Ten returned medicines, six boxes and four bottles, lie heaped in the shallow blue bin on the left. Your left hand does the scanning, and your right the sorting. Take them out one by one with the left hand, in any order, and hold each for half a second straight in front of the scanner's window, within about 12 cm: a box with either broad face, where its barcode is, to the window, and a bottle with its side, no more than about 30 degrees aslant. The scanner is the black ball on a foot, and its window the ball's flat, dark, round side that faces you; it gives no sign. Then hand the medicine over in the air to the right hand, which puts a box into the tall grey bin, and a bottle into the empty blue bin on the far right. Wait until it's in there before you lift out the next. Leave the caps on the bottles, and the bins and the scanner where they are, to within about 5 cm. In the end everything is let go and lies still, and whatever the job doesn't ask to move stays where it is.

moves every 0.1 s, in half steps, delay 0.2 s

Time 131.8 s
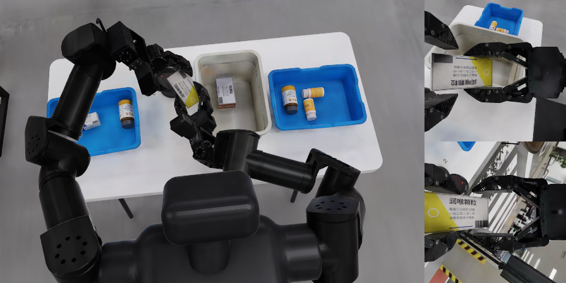C570 R477761387473521594581452534058e575745302 L474757389550586504419549466073e411712316

L488486498
L478470497
R513506508492506503490 L448464499503498504500
R526512518485510508490 L425468500507498507500
R548518537474520517490 L415522501513500512491
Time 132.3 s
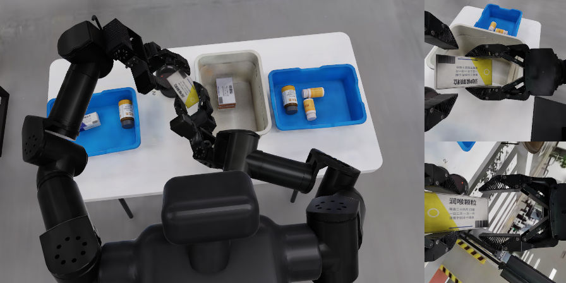C570 R478762387473522594581453534058e575745302 L471753388550587504419548467073e409711316

R566530549463526521490 L419574501514500514491e459508472
R583530559459530523490 L420604496512500516493e464518469
R586530564457532523490 L416604495512500518500
R586540566456534525490 L420602496512502518500
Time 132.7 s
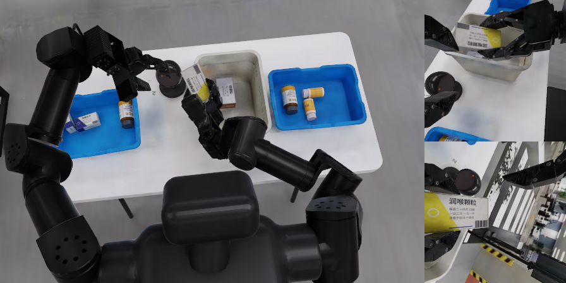C570 R488767393482540590590470532058e573746301 L455759389543589513416545471066e401711311

R586548568456534525490 L418600495512500516500
R573576560465528520490 L418600495512500516500
R555592556474522515490 L418600493512500516500
R524618533483512508490 L422598494514500516500
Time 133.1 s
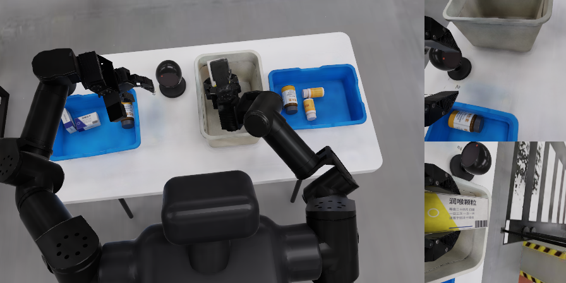C570 R504777405491564576598494517058e569746303 L439779389533592522410538476065e396715305

R505620525494506503490 L420600496514500516500
R491614505 L424596494512500516500
R495602495 L426592494510500515500
R497568496 L442572492509500511500
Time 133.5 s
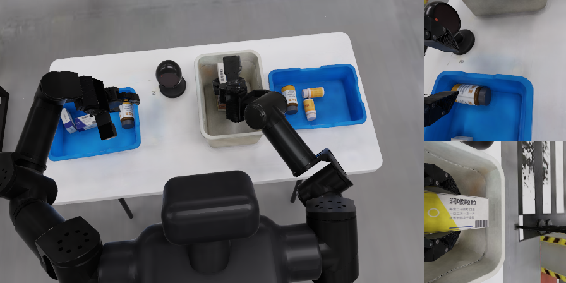C570 R509799413493570571600501509058e566746304 L423798390523592532407530481065e391719298

R497550494 L457554492505500509500
R494522499500500500514 L476528495
R494510497500500500512 L490512497
R494500499500498500511e505496505 L494504499
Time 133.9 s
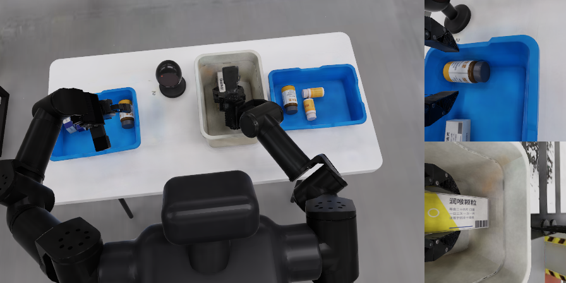C570 R509811413493571570600500509058e563747303 L414810389517591537405525483065e390722295

R496502497e505496505 L494504499
L494504499
L494504499
L496504499
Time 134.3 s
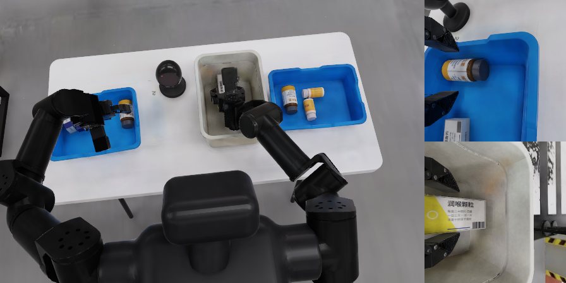C570 R508812412493571570599500510069e564747304 L413811389517591537405525483065e390722295

hold
hold
hold
hold
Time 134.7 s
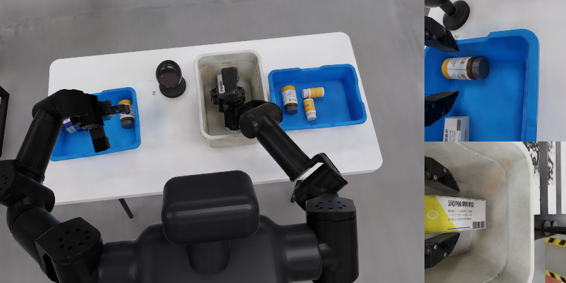C570 R508812412493571570599500510069e564747304 L413811389516592537405524482065e390722295

R500478500 L507520505
R500456500 L513540512
R500412500 L513542510
R501384496 L503530506
R503366496 L499524504
R503368490 L500524502
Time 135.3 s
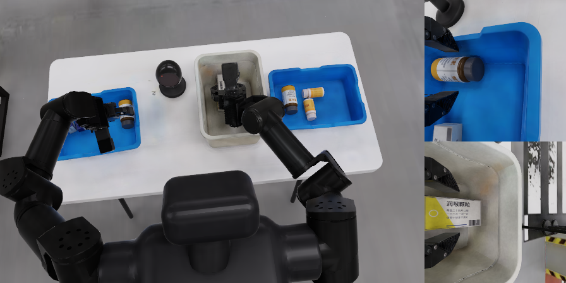C570 R509801411494572569600499510069e566746305 L415818390516592537405524483065e394724297

R505398493 L500518502
R503426496 L498512500499500504500
R501466496 L492512499499500508500
R498486502e511492508 L492516499499500508500
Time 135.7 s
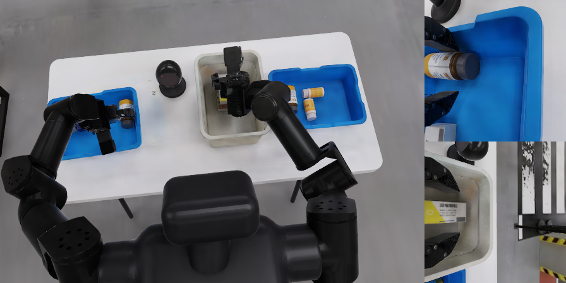C570 R510779409493571570600500510069e568743307 L414823391516592537404524482065e396725298

Re513492506 L490516499499500508500
L490512497499500506500
L494506499499500504460
L496504499500500502460
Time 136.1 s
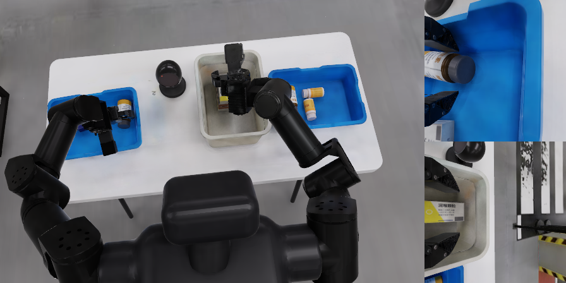C570 R510776409493571570600500510069e570742308 L413825390511592536403519482065e397726299

L498502500500500502460
L498500500500500500460
L498500500500500500460
L498500500500500500460
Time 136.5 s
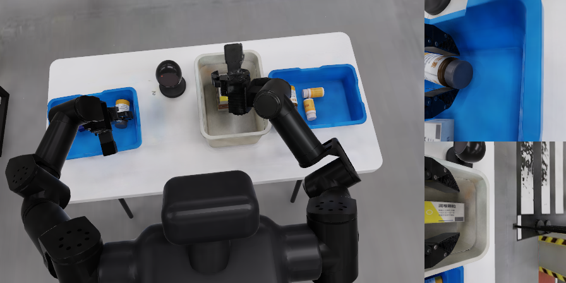C570 R510776409493571570600500510069e570742308 L412826390510593536403518482052e397726299

L499480496
L497462494
L499420492
L500390488
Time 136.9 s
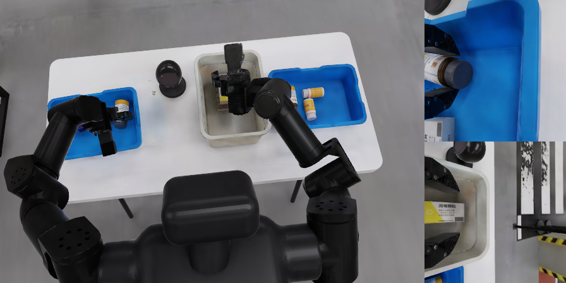C570 R510776409493571570600500510069e570742308 L412824390510593536403517482052e396725298

L499396494
L501422496
L504458499
Re510494503 L499480504
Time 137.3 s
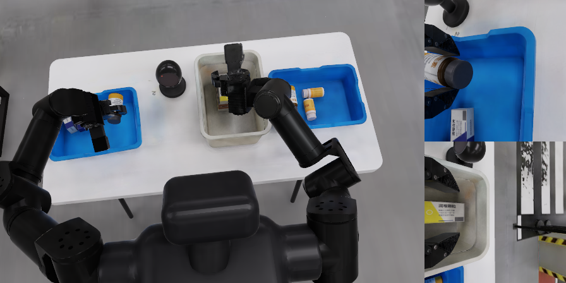C570 R510776409493571570600500510069e570742308 L411807387510593536403517482052e388721293

Re510494503 L502494502
L502494502
L502494502
L502494502
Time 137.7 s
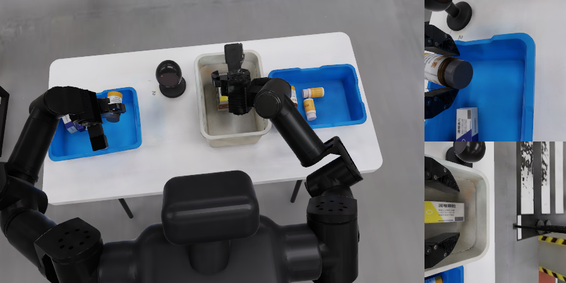C570 R510776409493571570600500510069e571741309 L411803387510593536403517482052e387720292

L502494502
L502494502
L500496502
hold
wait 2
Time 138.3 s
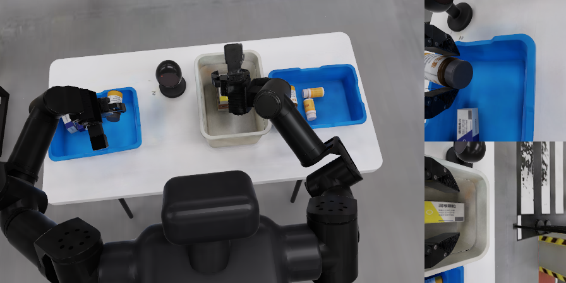C570 R510776409493571570600500510069e571741309 L412803387510593536403518482052e387720292

L510496503505506505490
L520494505513514508490
L542494505525526511490
L554494507532536516490
L570492505536542519490
L572490505536542519490
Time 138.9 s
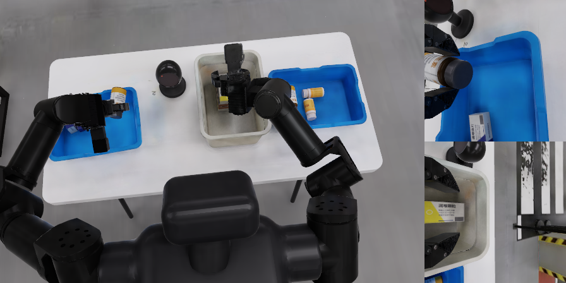C570 R510776409493571570600500510069e571741309 L416801390509588547401512497052e384720289

L572492503536544519490
L570492505538544519490
R497496496502494498500 L570498501536542519490
R495492491504486497500 L570502501536542519490
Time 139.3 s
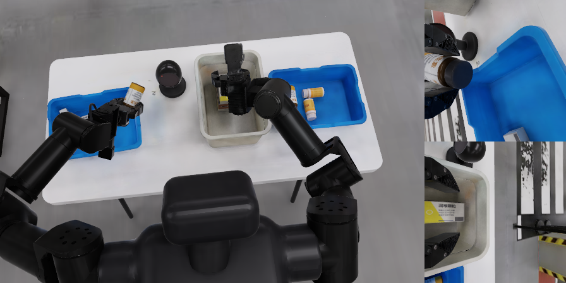C570 R510776409493571570600500510069e572741308 L428797393514573567404493528052e382722283

R492486483509474491500 L570506503536542519490
R489482478514464488500 L566512501536542519490
R483480474516456486500 L566518503534540519490
R484478472516454484500 L560522502532538518490
